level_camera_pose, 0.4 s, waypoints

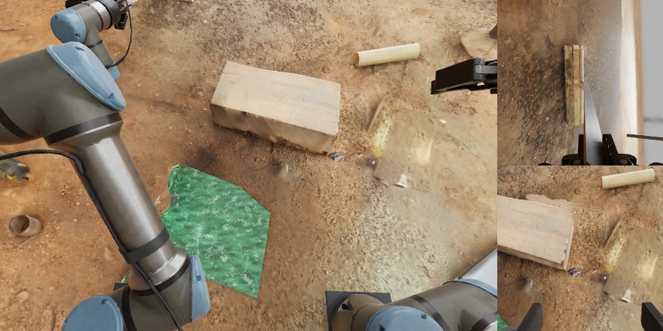R 331 334 285, 0 88 48, 100 0 0, 88. L -413 561 858, 11 37 92, 11 -93 36, 16. Camera 834, -2 91 42, 100 2 0
R583583321500588548600500500088 L397640465511537592511407536016

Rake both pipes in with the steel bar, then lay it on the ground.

L395638457511537592512407535000
